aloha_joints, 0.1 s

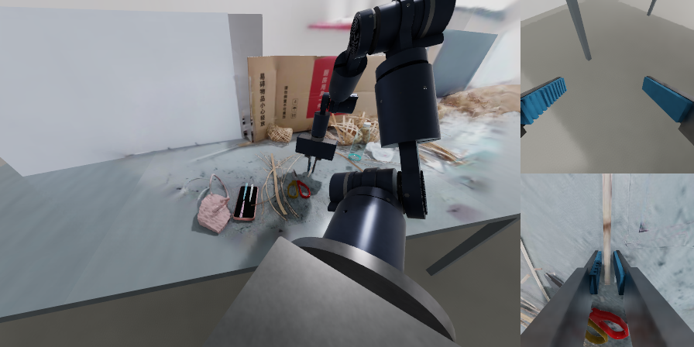R joints 61 61 31 93 15 49 10, 301 -710 15, 0 -1 -100, -99 -13 0, 15. L joints -79 -90 105 -101 20 44 -22, 583 422 -271, 75 1 -67, 1 -100 0, 92. Torso joints 330. Base. Head -55 38. Camera 113 -63 486, 48 -63 -61, -81 -59 -2
[-1.373, -1.571, 1.837, -1.759, 0.342, 0.765, -0.391, 1.00, 1.058, 1.068, 0.543, 1.629, 0.270, 0.848, 0.170, 0.16, 0.330, 0.000, 0.000, 0.000, -0.958, 0.663]

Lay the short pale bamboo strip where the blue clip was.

[-1.373, -1.571, 1.837, -1.759, 0.342, 0.765, -0.391, 1.00, 1.059, 1.068, 0.542, 1.629, 0.269, 0.848, 0.170, 0.21, 0.330, 0.000, 0.000, -0.001, -0.957, 0.662]
